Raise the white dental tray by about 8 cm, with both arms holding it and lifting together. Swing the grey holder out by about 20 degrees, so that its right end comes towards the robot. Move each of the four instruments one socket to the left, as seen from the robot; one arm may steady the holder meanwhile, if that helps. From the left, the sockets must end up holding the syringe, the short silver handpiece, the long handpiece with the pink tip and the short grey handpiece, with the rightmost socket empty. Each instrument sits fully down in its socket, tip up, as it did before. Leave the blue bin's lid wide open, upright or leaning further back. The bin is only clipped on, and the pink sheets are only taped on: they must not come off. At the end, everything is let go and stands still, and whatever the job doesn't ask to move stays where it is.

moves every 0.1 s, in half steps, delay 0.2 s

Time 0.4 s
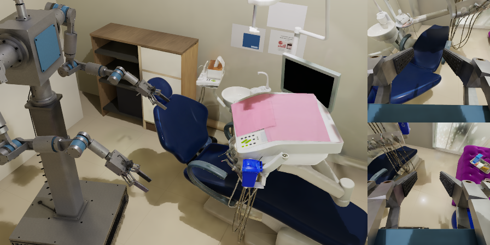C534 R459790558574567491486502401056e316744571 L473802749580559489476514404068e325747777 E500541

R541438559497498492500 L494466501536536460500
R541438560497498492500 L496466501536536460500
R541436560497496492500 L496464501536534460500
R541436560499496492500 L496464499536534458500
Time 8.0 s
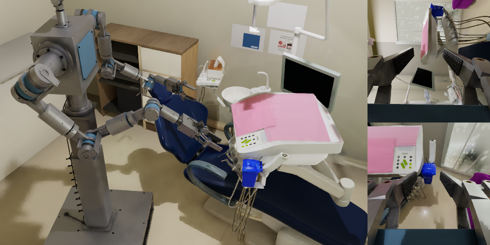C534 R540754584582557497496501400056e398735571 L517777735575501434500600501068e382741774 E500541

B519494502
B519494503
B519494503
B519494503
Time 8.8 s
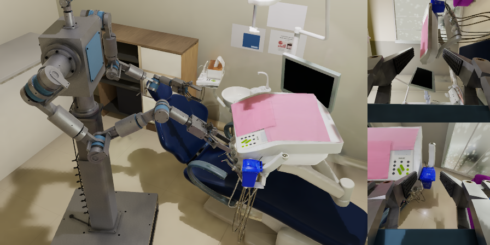C534 R550754582582557498497501400056e408735567 L525777733576501435500600501068e390741771 E500541

B519494502
B519493502
B519493503
B519493503
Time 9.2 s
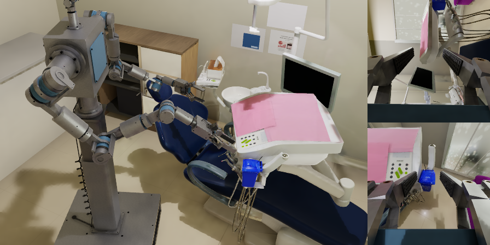C534 R555754581582557498497501400056e413735565 L530777732576501435500600501068e394741769 E500541

B519494503
B519494503
B519494503
B519494502
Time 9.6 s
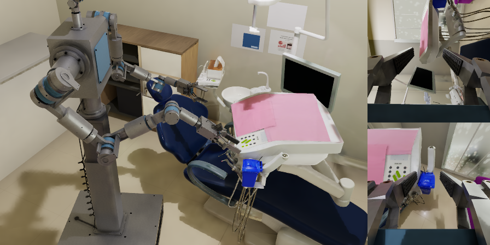C534 R561754580582557499498501400056e418735564 L534777731576501436500600501068e398741767 E500541

B519494502
B519494503
B519494503
B519494503
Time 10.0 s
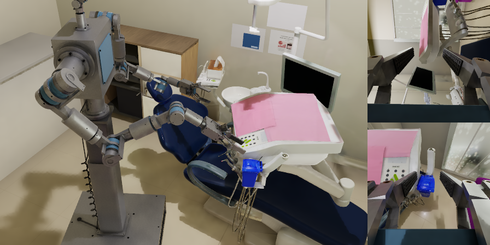C534 R566754579582557499498501400056e423735562 L538777730577501436500600501068e403741766 E500541

B519493503
B519493502
B519493503
B519494503
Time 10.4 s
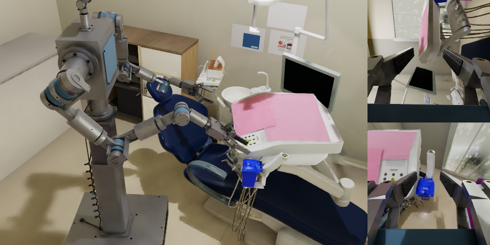C534 R571754578582557499499501400056e428735561 L542777729577501436500600501068e407741764 E500541

B519494503
B519494503
B519494502
B519494502
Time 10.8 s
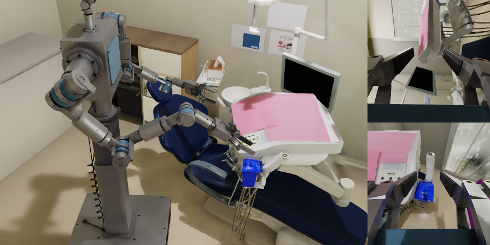C534 R576754577582557500499501400056e433735559 L547777728577501437500600501068e411741762 E500541

B519494503
B519494503
B519494503
B519494503
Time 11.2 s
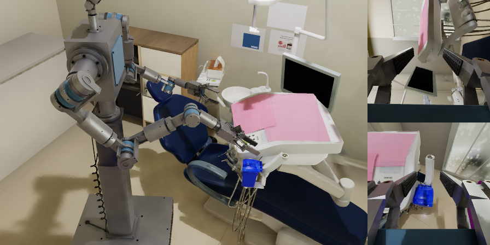C534 R581754576582557500500501400056e439735558 L551777727578501437500600501068e415741761 E500541

B519493503
B519493503
B514495502
B510496501
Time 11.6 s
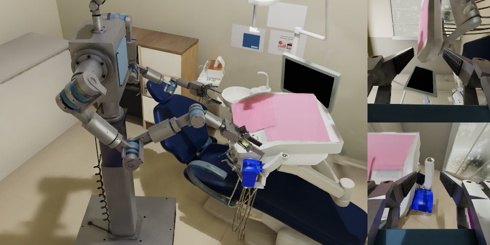C534 R586754576582557501500501400056e443735556 L555777726578501438500600501068e419741759 E500541

B505498500
hold
hold
hold
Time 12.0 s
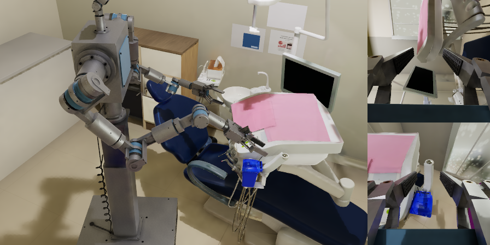C534 R588754575582557501500501400056e447735555 L558777725578501438500600501068e422741758 E500541

R514508499 L513498485
R528514499 L527498473
R552524500 L546498454498502498500
R570534499 L561496441
R568536499 L568492441
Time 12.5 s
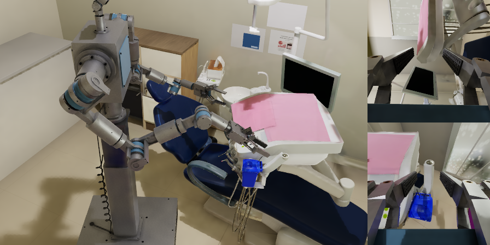C534 R593757575582557501501501400056e449734555 L562776721578501438500600501068e425741756 E500541

R562534499 L564496447
R544524500 L546496462
R528512501 L529496475
R512504499 L514500489
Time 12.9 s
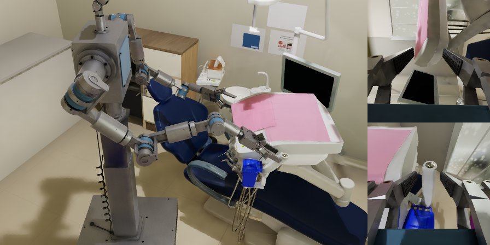C534 R606765575582557501501501400056e458728555 L574776710578500437500600500068e436741751 E500541

Re504500490 L504500498
R500500500500500500460e502502490 L500500500500500500460
R500502500500500500460 L500500500500500500460
R500500500502500500460 L500500500500500500460
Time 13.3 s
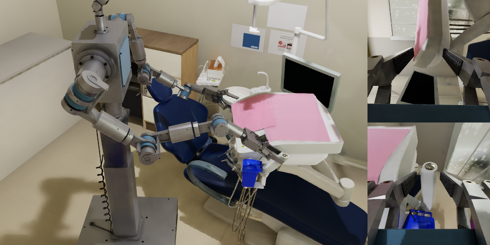C534 R608766575582557501501501400050e460726554 L577776708578500437500600500062e439740750 E500541

R500500500502500500462 L500500500500500502460
R500502500500500500462 L500500500500500502460
R500500500500500500462 L500502500498500500460
hold
